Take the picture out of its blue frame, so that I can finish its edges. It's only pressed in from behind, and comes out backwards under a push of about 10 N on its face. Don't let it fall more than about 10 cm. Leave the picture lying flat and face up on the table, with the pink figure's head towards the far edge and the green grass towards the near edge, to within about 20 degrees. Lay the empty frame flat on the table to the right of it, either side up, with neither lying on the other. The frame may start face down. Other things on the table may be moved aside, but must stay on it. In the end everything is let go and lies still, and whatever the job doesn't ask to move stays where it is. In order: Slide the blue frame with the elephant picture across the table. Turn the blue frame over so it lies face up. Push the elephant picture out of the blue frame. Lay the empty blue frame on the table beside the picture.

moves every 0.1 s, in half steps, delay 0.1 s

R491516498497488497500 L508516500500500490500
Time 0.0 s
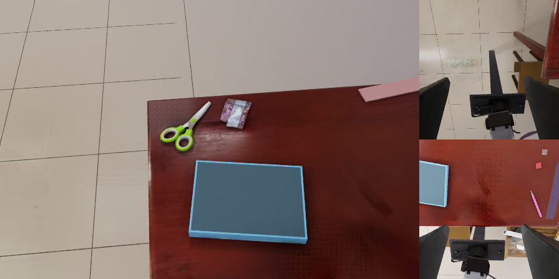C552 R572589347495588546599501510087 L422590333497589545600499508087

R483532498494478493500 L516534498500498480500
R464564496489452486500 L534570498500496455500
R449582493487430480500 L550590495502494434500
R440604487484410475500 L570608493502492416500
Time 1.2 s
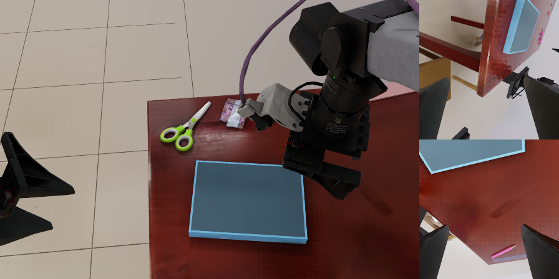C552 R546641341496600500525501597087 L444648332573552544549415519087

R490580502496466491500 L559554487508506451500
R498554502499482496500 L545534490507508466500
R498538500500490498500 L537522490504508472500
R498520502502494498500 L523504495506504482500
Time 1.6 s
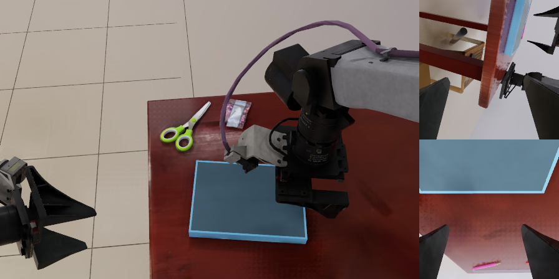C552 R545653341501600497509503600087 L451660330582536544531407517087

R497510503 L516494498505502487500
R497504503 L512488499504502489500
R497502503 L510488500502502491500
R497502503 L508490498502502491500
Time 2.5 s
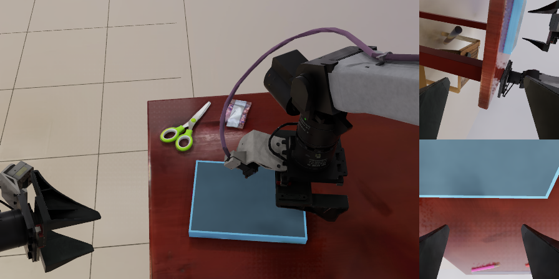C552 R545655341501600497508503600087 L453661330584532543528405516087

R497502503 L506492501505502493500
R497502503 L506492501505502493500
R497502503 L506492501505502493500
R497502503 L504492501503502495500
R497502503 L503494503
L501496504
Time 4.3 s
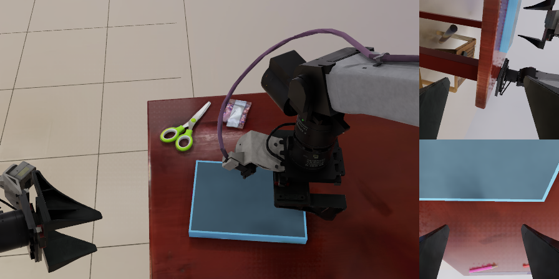C552 R544656341501600498507502600087 L454660329586529543525404515087

R503516497 L497500505
R503516497 L497498505
R503514497 L497498503
R503514495 L497498505
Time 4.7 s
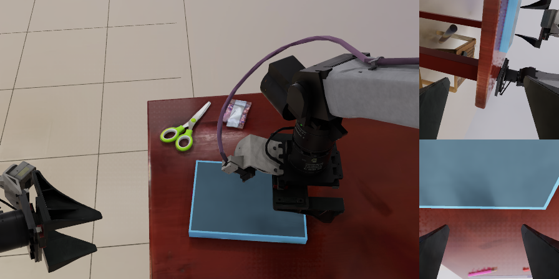C552 R544658342501600498506502600087 L454660329586529543525404515087

R503516497 L497500505
R502516498 L497500505
R503516497 L497498503
R503516497 L497498503
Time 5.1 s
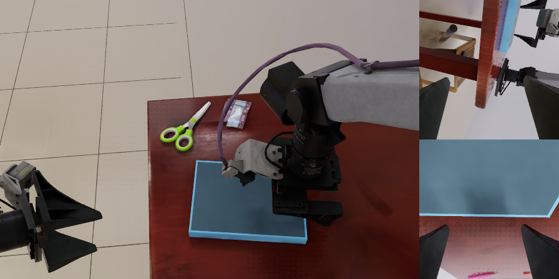C552 R544661341501600498506502600087 L454660329586529543525404515087

R503516497 L497500505
R503516497 L497500505
R503516497 L497500505
R500500500500500500500 L497498503
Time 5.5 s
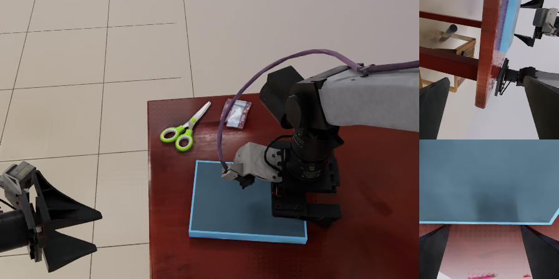C552 R544663342502600499506501600087 L454660329586529543525404515087

R500500500 L497498503
L497500505
L497500505
R494498499 L497500505
R487496499
R463494500
R439492503497500503500 L497498503
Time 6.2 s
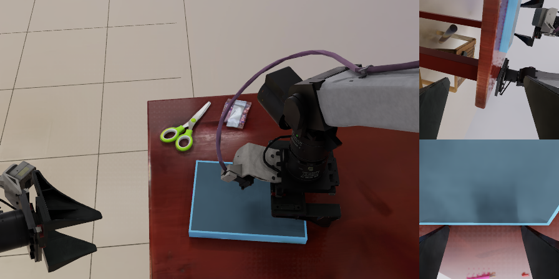C552 R544663342503600500505500600087 L454660329586529543525404515087

R415492507497500505500
R406494509497502507500 L497500503
R415494507498504509500
R415494505498504509500
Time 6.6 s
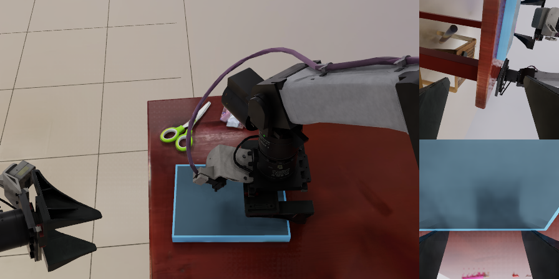C552 R533662344505600500500500600087 L454660329586529543525404514087

R417492504498504509500
R416494502498504509500
R439494501498506509500
R449494499497506507500
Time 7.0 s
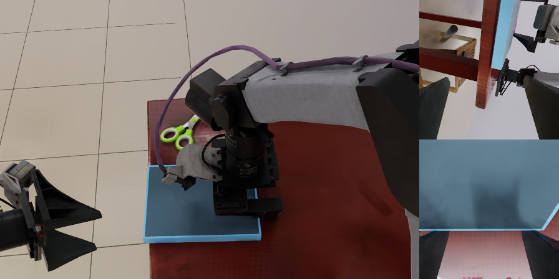C552 R521662345505600500498500600087 L454660330586529543526404514087

R453494500497506507500
R451494501497504507500
R457496499497504507500
R463496498497506507500
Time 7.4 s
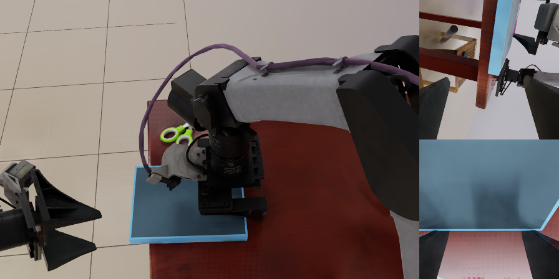C552 R516662345505600500497500600087 L454660330586529543526404514087

R467496497495506507500
R471496498495506507500
R471496498497504507500
R467496497497504507500
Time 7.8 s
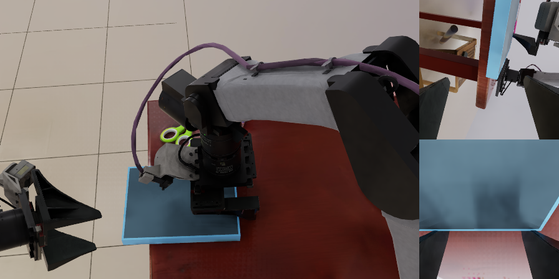C552 R514662345505600500497500600087 L454660330586529543526404514087

R467496497497504507500
R472496496497504507500
R479496497495506507500
R481496498495506507500
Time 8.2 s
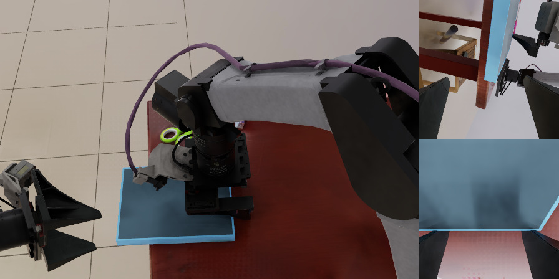C552 R512662345505600500496500600087 L454660330586529543526404514087

R481496498497504507500
R483496498497504507500
R483496498497504507500
R483496498497504507500
R483496498497504507500
R483496498497504507500
R485496497497504507500
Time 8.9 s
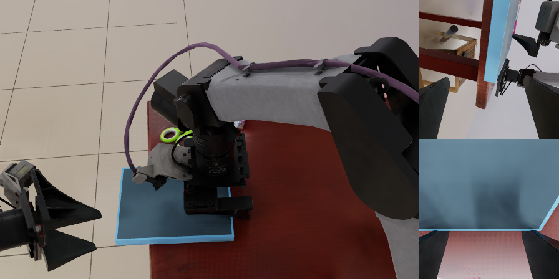C552 R511662345505600500497501600087 L454660330586529543526404514087

R489496496497504505500
R493498497
R496498499
hold
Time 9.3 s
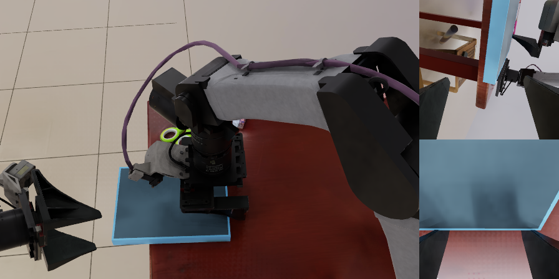C552 R510662345503600499498501600087 L454660330586529543526404514087

hold
hold
hold
hold
hold
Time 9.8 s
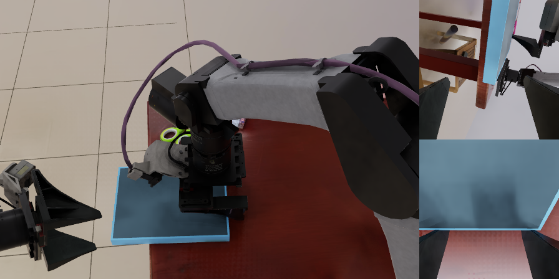C552 R509662345502600498499502600087 L454660330586529543526404514087

hold
R511496502
R519492502
R546480504500502500500 L505500503
R570466503500504500500 L509500504
R602446508502512500500 L526500508
R620428512504518501500 L544498507
R626420515506526501467 L564494502486498493500
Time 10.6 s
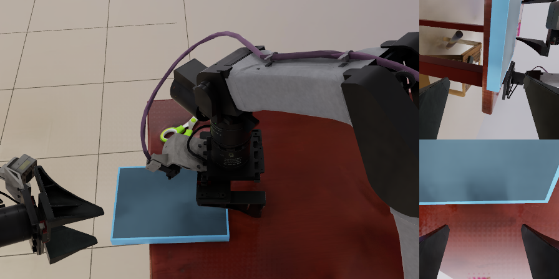C552 R519658345502600496505504600087 L455661333585529544529405507087

R632418512506532501467 L571490505479494490500
R635426507504542499482 L562490503473492490460
R637432500504552499500 L549492499465490489460
R638438494504566499500 L528492498470490492460
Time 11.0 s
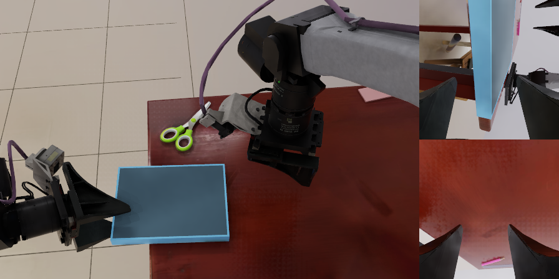C552 R539646348501600496527503596054 L465660335586526543528404502059

R637438490506578499500 L516488497479490497460
R630440487506582499500 L509476496485492499460
R621440492508580498500 L510464500492494502476
R592448498510564498500 L509464502495494503477
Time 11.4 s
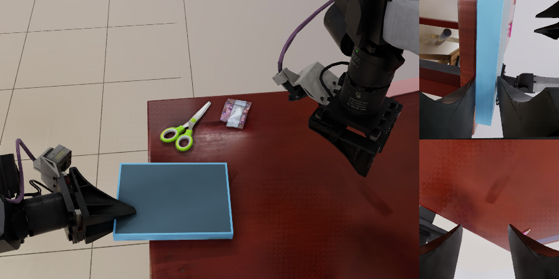C552 R561638347500600494563505577054 L468657335587527542524404511023

R567456499510548498500 L507466503495494505478
R538468498510528498500 L505472503495492505480
R522476497508514498500 L504476507497492507481
R513480495508508498500 L502482508497492507482
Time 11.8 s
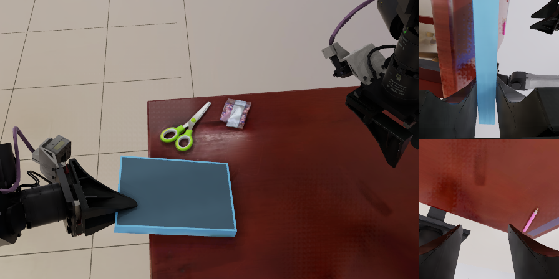C552 R570634347499600495580504560054 L469651335587526541523403512018

R512480497508504498500 L500480508499494506482
R512480497507504496500 L500456508508496507482
R512480497507504496500 L500430510518498506490
R514480497508504498500 L503396512535504509490
